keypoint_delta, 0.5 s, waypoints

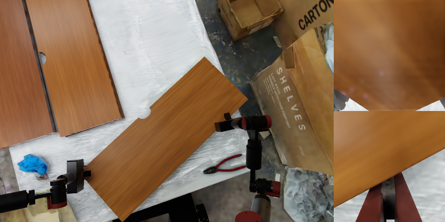R 297 1172 106, -2 100 8, 98 1 22, 0. L -418 1173 -135, -3 100 1, 5 1 -100, 51. Camera 1191, 0 99 15, 100 0 0

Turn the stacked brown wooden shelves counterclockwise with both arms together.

R496498530506499512506497511 L525499487506499503498500494
